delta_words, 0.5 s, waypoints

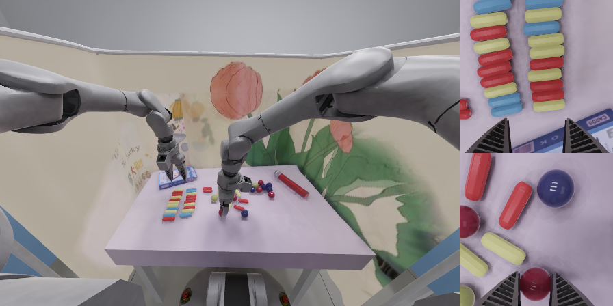R -28 551 442, -14 99 7, 15 9 -98, 34. L -264 475 583, 0 99 15, -100 0 1, 60. Base. Camera 579, 0 48 88, 100 -1 0

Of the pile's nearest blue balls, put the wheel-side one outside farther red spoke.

R right 1 open 15 L right 0 tipaway 0 B500500500
